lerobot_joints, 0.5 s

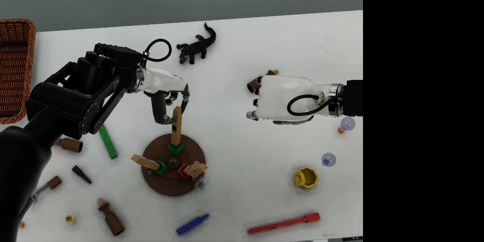R joints 81 -48 -19 81 -115 -21 29, 391 -184 180, -25 16 -95, 20 97 12, 30, tips -66 117 167, -74 171 184, -68 118 134, -87 121 123, -107 124 112. L joints -77 -5 11 -26 72 -31 -23, 437 -10 121, -60 -33 -73, 71 -64 -29, 13, tips 29 118 189, 31 169 199, 38 127 148, 59 132 142, 80 135 135. Camera 102 10 931, 37 -3 -93, -9 -100 0
{"right_j1.pos": 80.7, "right_j2.pos": -47.9, "right_j3.pos": -19.1, "right_j4.pos": 80.6, "right_j5.pos": -115.0, "right_j6.pos": -21.1, "right_j7.pos": 29.3, "right_grip.pos": 32, "right_thumb_x.pos": -66.0, "right_thumb_y.pos": 117.2, "right_thumb_z.pos": 167.3, "right_index_x.pos": -74.1, "right_index_y.pos": 170.7, "right_index_z.pos": 184.4, "right_middle_x.pos": -67.8, "right_middle_y.pos": 117.6, "right_middle_z.pos": 134.5, "right_ring_x.pos": -87.4, "right_ring_y.pos": 120.5, "right_ring_z.pos": 123.1, "right_little_x.pos": -107.0, "right_little_y.pos": 123.7, "right_little_z.pos": 112.3, "left_j1.pos": -77.3, "left_j2.pos": -5.4, "left_j3.pos": 10.5, "left_j4.pos": -26.1, "left_j5.pos": 72.1, "left_j6.pos": -31.3, "left_j7.pos": -23.0, "left_grip.pos": 14, "left_thumb_x.pos": 29.1, "left_thumb_y.pos": 117.6, "left_thumb_z.pos": 188.8, "left_index_x.pos": 31.4, "left_index_y.pos": 168.8, "left_index_z.pos": 198.7, "left_middle_x.pos": 37.7, "left_middle_y.pos": 126.9, "left_middle_z.pos": 148.3, "left_ring_x.pos": 59.1, "left_ring_y.pos": 131.7, "left_ring_z.pos": 141.6, "left_little_x.pos": 80.4, "left_little_y.pos": 135.5, "left_little_z.pos": 135.3}

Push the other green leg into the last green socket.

{"right_j1.pos": 80.7, "right_j2.pos": -47.9, "right_j3.pos": -19.1, "right_j4.pos": 80.6, "right_j5.pos": -115.0, "right_j6.pos": -21.1, "right_j7.pos": 29.3, "right_grip.pos": 38, "right_thumb_x.pos": -65.9, "right_thumb_y.pos": 117.6, "right_thumb_z.pos": 167.1, "right_index_x.pos": -74.1, "right_index_y.pos": 170.0, "right_index_z.pos": 184.4, "right_middle_x.pos": -67.8, "right_middle_y.pos": 117.6, "right_middle_z.pos": 134.5, "right_ring_x.pos": -87.4, "right_ring_y.pos": 120.5, "right_ring_z.pos": 123.1, "right_little_x.pos": -107.0, "right_little_y.pos": 123.7, "right_little_z.pos": 112.3, "left_j1.pos": -77.2, "left_j2.pos": -5.4, "left_j3.pos": 10.5, "left_j4.pos": -25.9, "left_j5.pos": 72.2, "left_j6.pos": -31.2, "left_j7.pos": -23.2, "left_grip.pos": 22, "left_thumb_x.pos": 29.1, "left_thumb_y.pos": 117.3, "left_thumb_z.pos": 188.9, "left_index_x.pos": 31.4, "left_index_y.pos": 170.9, "left_index_z.pos": 199.1, "left_middle_x.pos": 37.6, "left_middle_y.pos": 126.9, "left_middle_z.pos": 148.2, "left_ring_x.pos": 59.1, "left_ring_y.pos": 131.7, "left_ring_z.pos": 141.6, "left_little_x.pos": 80.4, "left_little_y.pos": 135.5, "left_little_z.pos": 135.2}
